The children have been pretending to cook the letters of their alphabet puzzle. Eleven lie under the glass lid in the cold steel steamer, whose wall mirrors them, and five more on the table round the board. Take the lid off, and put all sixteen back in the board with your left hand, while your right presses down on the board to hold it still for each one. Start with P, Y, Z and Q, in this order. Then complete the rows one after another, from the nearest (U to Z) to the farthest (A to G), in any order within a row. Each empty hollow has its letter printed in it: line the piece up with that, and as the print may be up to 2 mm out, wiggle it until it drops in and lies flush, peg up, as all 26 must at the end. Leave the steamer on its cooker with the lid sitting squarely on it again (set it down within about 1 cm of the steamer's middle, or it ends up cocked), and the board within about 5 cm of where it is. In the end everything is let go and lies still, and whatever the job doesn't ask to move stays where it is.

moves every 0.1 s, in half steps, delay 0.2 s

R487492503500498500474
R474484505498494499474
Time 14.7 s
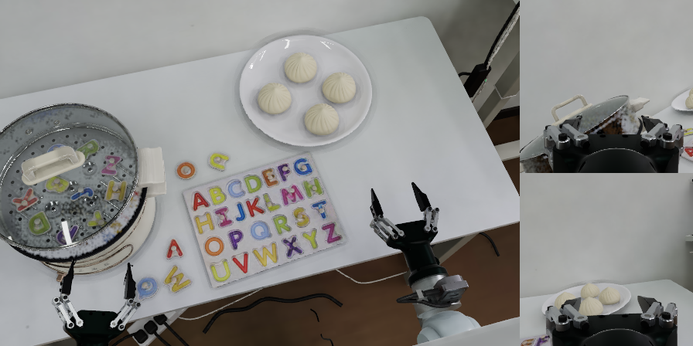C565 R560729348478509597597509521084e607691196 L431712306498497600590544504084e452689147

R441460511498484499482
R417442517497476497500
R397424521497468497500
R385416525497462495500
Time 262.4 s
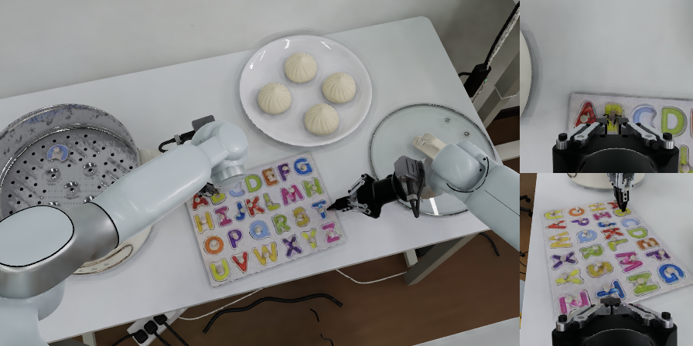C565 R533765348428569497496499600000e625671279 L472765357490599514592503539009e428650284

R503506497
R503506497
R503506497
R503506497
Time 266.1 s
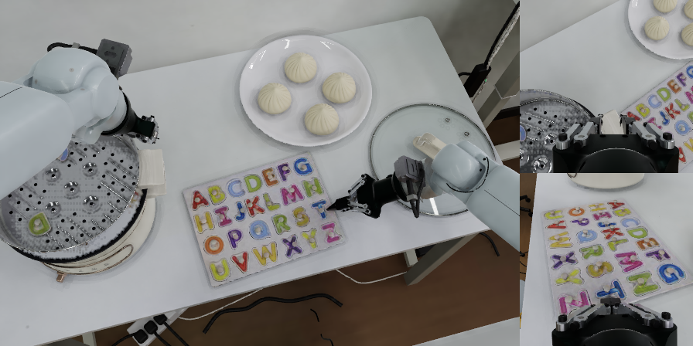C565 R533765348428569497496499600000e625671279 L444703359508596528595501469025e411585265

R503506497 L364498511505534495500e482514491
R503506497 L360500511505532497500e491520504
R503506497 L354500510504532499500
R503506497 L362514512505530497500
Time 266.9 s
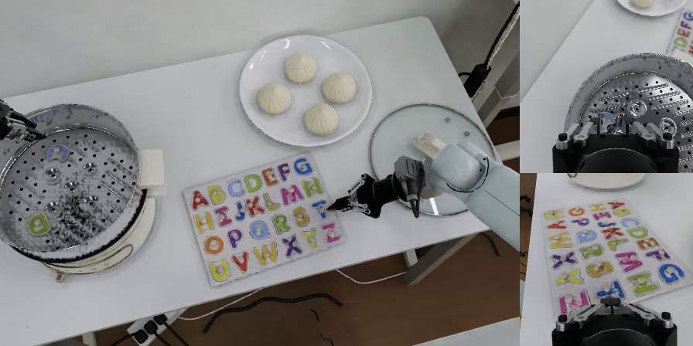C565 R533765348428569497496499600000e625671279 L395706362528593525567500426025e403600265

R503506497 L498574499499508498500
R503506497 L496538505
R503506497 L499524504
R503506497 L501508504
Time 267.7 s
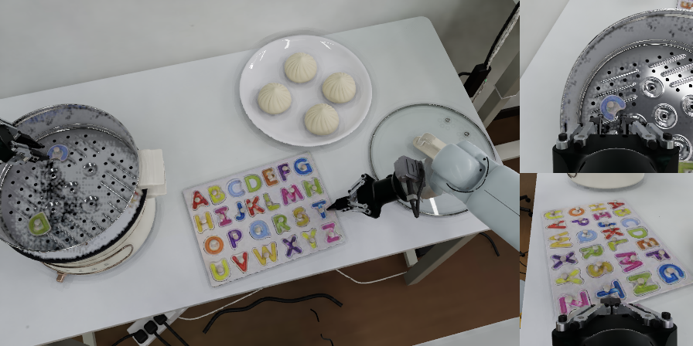C565 R533765348428569497496499600000e625671279 L391726362531592523560500420025e403617271

R503506497 L501498502
R503506497
R503506497
R503506497
R503506497
R503506497
R503506497
R503506497
R503506497 L507502504
R503506497 L512506509
R503506497 L518510511
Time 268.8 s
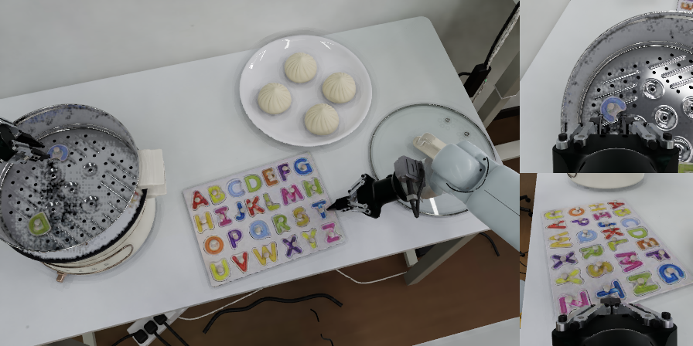C565 R533765348428569497496499600000e625671279 L392725362531592524560500420025e404617271

R503506497 L520516512
R503506497 L516518509
R503506497 L512518508
R503506497 L507516504
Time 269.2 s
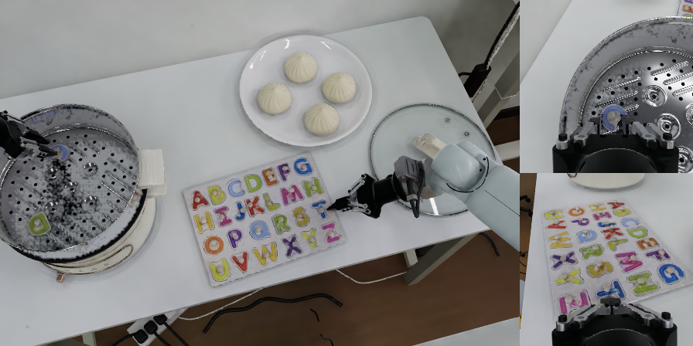C565 R533765348428569497496499600000e625671279 L395727365531592524560500420025e405618273

R503506497 L504516501
R503506497 L502514501
R503506497 L499510502
R503506497 L500506500500500500475
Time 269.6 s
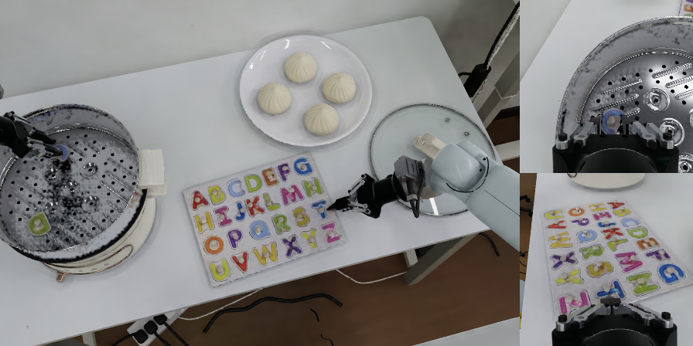C565 R533765348428569497496499600000e625671279 L396729366531592524560500420025e406620274

R503506497 L501504498500500500475
R503506497 L502504499500500500485
R503506497 L501504498500500500493
R503506497 L499504498498500499493
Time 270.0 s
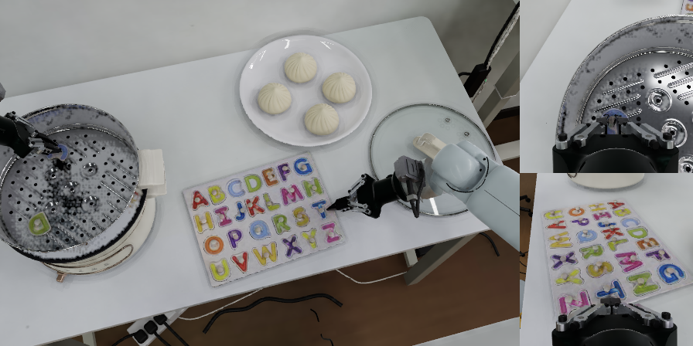C565 R533765348428569497496499600000e625671279 L396730366531592524560501420008e406621274

R503506497 L499502498498500499493
R503506497 L501490498
R503506497 L502476499
R503506497 L499438502502492501493
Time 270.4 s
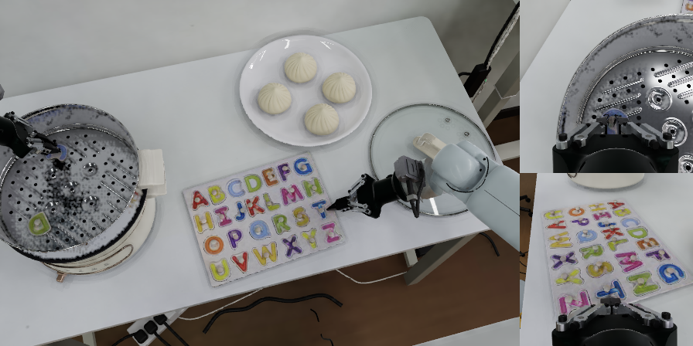C565 R533765348428569497496499600000e625671279 L396730366531592524560500420008e406620274

R503506497 L494408500501482502493
R503506497 L505382497500472500493
R503506497 L516372496500466500493
R503506497 L550410470500462500493
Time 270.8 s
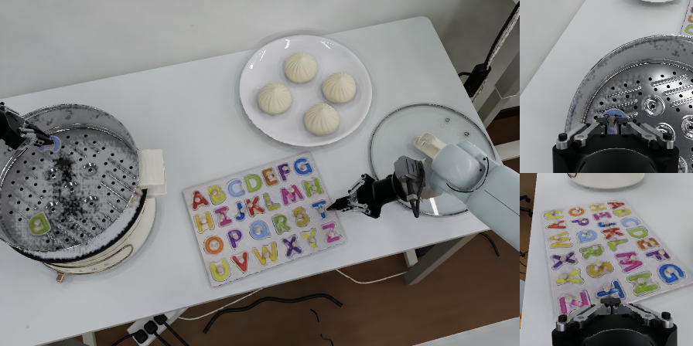C565 R533765348428569497496499600000e625671279 L396717366528592526568501427008e404609269

R503506497 L585452449501458498493e469412411
R503506497 L609490426497460495493e472438420
R503506497 L610496431499462496493
R503506497 L600498436499462498493
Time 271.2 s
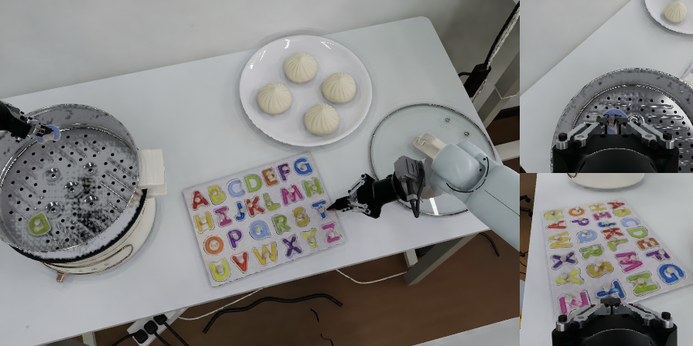C565 R533765348428569497496499600000e625671279 L404703360517592534588502452008e400590256

R503506497 L594498439499462498493e517454478
R503506497 L595498439499460498493e533446494
R503506497 L590498437498456501493
R503506497 L598506431498452501493
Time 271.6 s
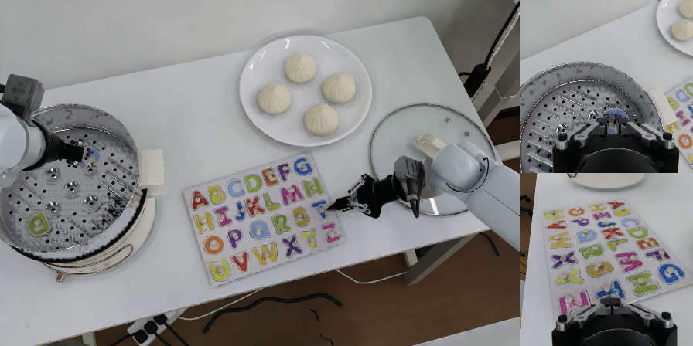C565 R533765348428569497496499600000e625671279 L423702349507592539598500482008e399582248

R503506497 L608508432500450500493
R503506497 L598528436498452499493
R503506497 L584544444498456499493e459608551
R503506497 L568584456499452498493e450660569
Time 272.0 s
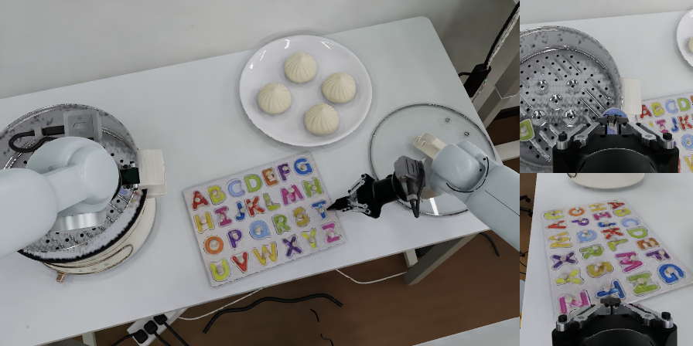C565 R533765348428569497496499600000e625671279 L441703336491592538598501520008e406578252

R503506497 L561612467498448493493
R503506497 L537630479497450495493
R503506497 L514632494499450498493e525636567
R503506497 L501636496498450499493e522644549
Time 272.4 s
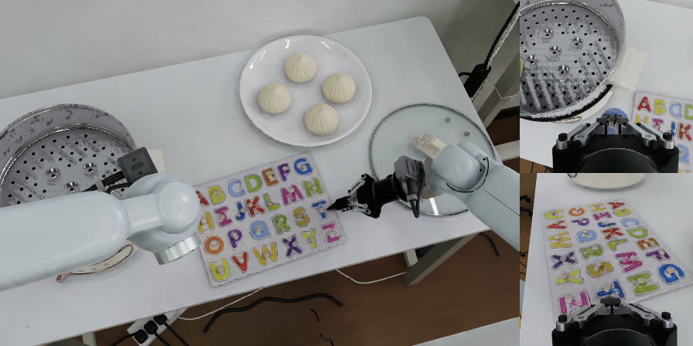C565 R533765348428569497496499600000e625671279 L451720329478592533584501554008e403602265

R503506497 L504636499499454498493
R503506497 L504630501499462498493
R503506497 L499624502500466500493e526628509
R503506497 L498596501500476500493e514616494
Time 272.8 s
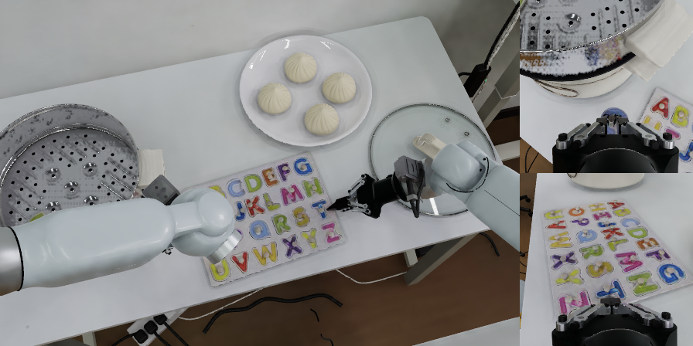C565 R533765348428569497496499600000e625671279 L452745328469592523562501579008e408627276

R503506497 L501578496499484498493
R503506497 L501544504501492498493
R503506497 L501528504
R503506497 L500512506502500501518e498526491
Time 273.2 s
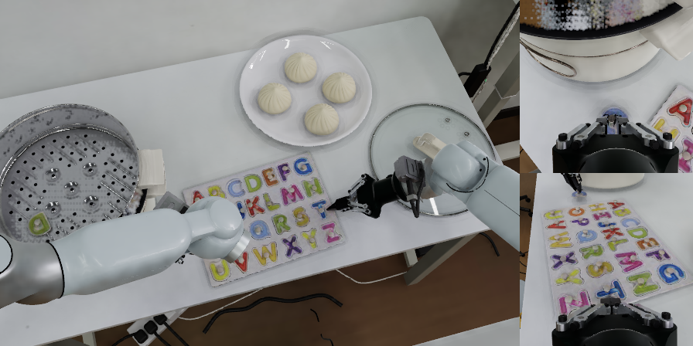C565 R533765348428569497496499600000e625671279 L452763328466592518550501587008e412645276

R503506497 L501506504502500501518e496520491
R503506497 L500504500499498498514
R503506497
R503506497 L497502503
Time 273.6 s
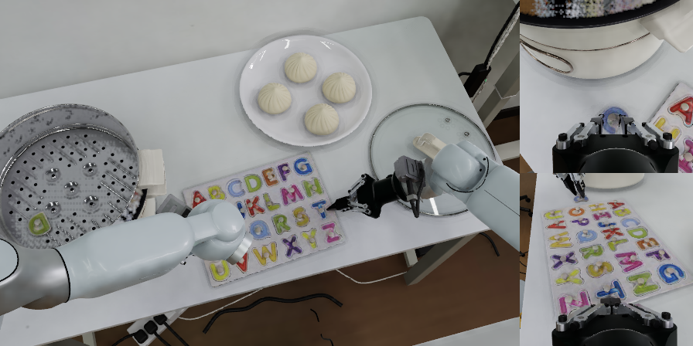C565 R533765348428569497496499600000e625671279 L453765328466592519549501587023e412649275

R503506497 L498502501
R503506497
R503506497 L500488500
R503506497 L500472500
R503506497 L501470496501520502500
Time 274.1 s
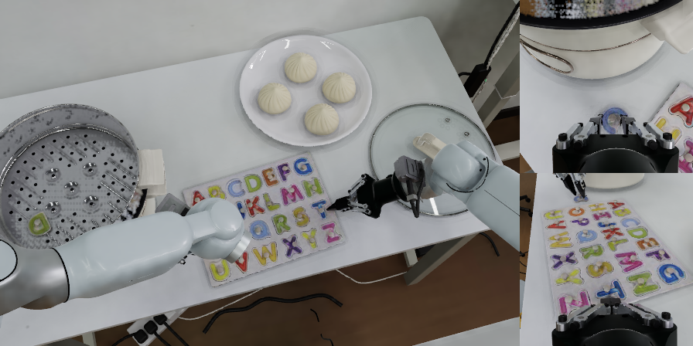C565 R533765348428569497496499600000e625671279 L452765328466592518549501587025e411649275

R503506497 L504478495505540504500
R503506497 L502492486503554505500
R503506497 L502496484503560505500
R503506497 L502496486505562505500
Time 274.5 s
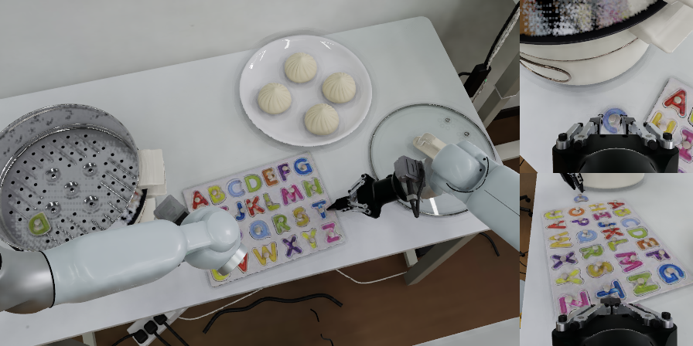C565 R533765348428569497496499600000e625671279 L453761327469592526564500576025e408644273

R503506497 L503498482505562504500
R503506497 L500498484503556503500e483442493
R503506497 L498498483503548503500e490442497
R503506497 L498494491503536503500
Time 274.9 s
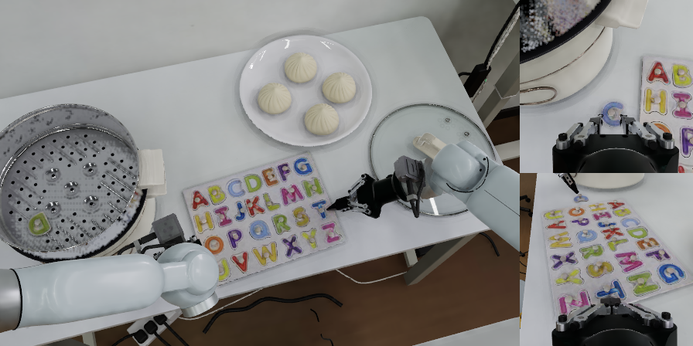C565 R533765348428569497496499600000e625671279 L454761325482590540591500542025e402637270

R503506497 L497498487501524502500
R503506497 L497498495501512502500
R503506497 L497498497
R503506497
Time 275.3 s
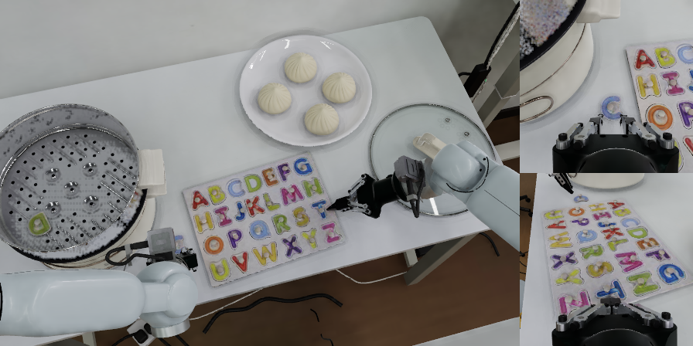C565 R533765348428569497496499600000e625671279 L454761323490589545598501520025e401630269

R503506497
R503506497
R503506497
R503506497
R503506497
R503506497
R503506497
R503506497
R503506497
R503506497
R503506497 L500502506
R503506497 L498506514
R503506497 L496510522
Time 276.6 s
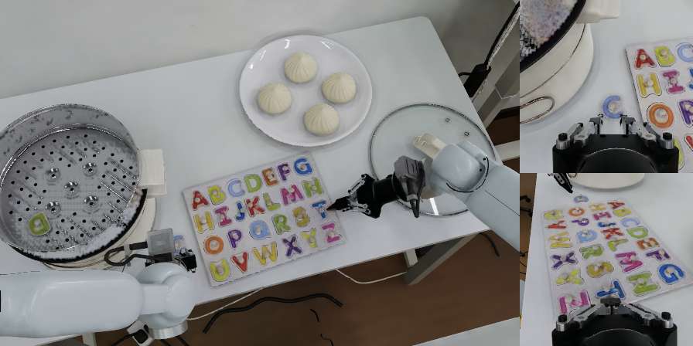C565 R533765348428569497496499600000e625671279 L454760322490588546598501519025e401630269

R503506497 L498514524
R503506497 L499516520e518498517
R503506497 L500516516e520496518
R503506497 L497512512
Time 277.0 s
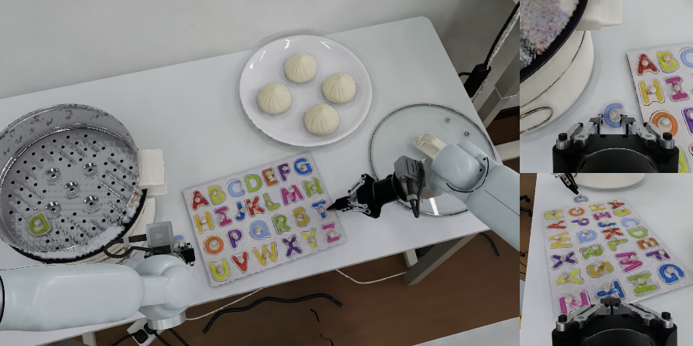C565 R533765348428569497496499600000e625671279 L453762326490588546598501519025e402630270

R503506497 L498510508
R503506497 L501510502
R503506497 L502510499
R503506497 L502508499499498498476e510494509
